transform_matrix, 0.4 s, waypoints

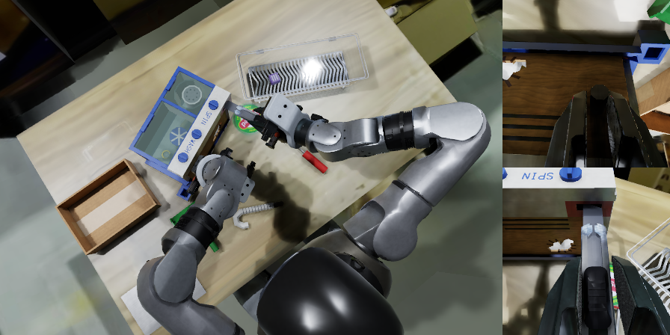R 280 -178 149, 85 19 -49, 22 -97 1, 21. L 303 -35 93, 43 7 -90, -22 98 -3, 12. Camera 149 -13 835, 10 -12 -99, -76 -65 0
right matrix: 0.475 0.224 0.851 0.280 0.114 -0.974 0.193 -0.178 0.873 0.005 -0.488 0.149; gripper: 0.021
left matrix: -0.876 -0.217 0.431 0.303 -0.209 0.976 0.066 -0.035 -0.435 -0.032 -0.900 0.093; gripper: 0.012

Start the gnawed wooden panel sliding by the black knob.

right matrix: 0.475 0.225 0.851 0.282 0.113 -0.974 0.194 -0.177 0.873 0.004 -0.488 0.148; gripper: 0.000
left matrix: -0.880 -0.210 0.427 0.304 -0.191 0.978 0.086 -0.038 -0.436 -0.006 -0.900 0.094; gripper: 0.000
